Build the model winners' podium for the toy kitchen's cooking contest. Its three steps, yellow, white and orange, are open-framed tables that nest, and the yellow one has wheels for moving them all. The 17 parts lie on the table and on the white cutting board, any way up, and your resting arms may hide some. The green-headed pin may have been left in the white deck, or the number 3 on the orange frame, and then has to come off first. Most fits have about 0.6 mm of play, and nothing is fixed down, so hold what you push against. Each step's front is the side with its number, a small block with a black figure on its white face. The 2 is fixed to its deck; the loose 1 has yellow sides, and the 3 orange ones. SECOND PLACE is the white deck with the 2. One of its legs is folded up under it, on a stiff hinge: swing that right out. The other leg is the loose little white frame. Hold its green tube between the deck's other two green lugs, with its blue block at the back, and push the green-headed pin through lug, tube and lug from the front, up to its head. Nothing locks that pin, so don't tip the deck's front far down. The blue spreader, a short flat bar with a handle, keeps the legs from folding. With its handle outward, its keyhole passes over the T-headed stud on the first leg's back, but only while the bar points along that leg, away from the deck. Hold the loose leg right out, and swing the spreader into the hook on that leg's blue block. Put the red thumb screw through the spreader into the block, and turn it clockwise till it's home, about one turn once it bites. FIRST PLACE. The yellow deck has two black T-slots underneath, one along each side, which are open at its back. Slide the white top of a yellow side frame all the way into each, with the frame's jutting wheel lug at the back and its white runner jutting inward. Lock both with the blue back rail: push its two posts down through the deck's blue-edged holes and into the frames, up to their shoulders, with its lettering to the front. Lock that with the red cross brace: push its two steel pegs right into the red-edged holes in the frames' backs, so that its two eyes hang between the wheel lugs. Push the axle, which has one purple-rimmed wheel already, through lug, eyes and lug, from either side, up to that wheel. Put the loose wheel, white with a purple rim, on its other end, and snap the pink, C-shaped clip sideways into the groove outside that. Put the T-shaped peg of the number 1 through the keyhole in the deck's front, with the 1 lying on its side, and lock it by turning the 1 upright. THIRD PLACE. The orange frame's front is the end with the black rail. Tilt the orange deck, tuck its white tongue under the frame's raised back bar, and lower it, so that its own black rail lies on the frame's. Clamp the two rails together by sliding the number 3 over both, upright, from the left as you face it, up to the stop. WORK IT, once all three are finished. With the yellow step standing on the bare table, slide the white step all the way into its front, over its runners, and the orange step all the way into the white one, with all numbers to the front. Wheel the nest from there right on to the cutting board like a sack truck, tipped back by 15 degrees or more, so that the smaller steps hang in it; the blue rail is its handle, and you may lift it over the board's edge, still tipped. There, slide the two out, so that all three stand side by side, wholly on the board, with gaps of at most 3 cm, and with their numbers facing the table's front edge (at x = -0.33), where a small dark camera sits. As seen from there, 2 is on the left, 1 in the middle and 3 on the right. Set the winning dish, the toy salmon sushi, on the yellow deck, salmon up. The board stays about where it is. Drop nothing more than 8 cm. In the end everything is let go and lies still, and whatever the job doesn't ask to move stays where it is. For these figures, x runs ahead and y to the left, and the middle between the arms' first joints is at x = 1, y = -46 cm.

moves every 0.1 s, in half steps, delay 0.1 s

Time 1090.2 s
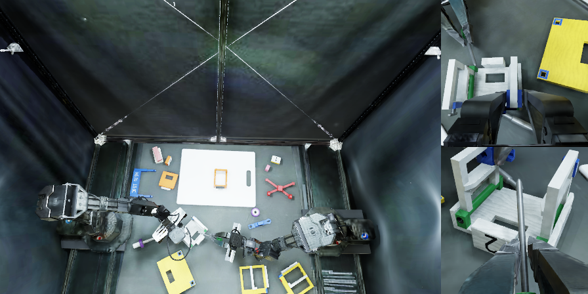C565 R493796291406522526527498596005 L467796291542584465570495572020

R483480486503524503497 L504502501
R479474472500532503497 L503502503
R484478453494540498497 L504502501
R494486441489544491497 L504502501
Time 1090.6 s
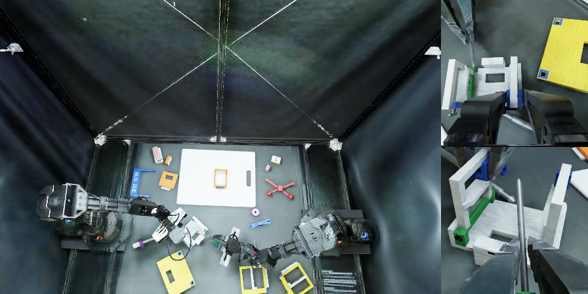C565 R491793289411521541541496591005 L467796291542584465570495572020

R511500416481542482497 L504502501
R527510401475538477497 L503502503
R525528402473528473497 L504502501
R518538411473522473497 L504502501
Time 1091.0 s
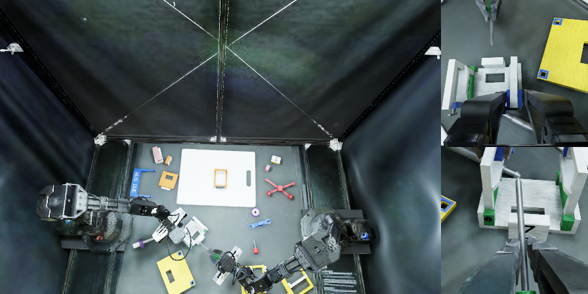C565 R492793275426535558561497579004 L467796291542584465570495572020

R490544458480516481497 L504502501
R468548495484512487497
R458538520491506495497
R456526532 L504500501
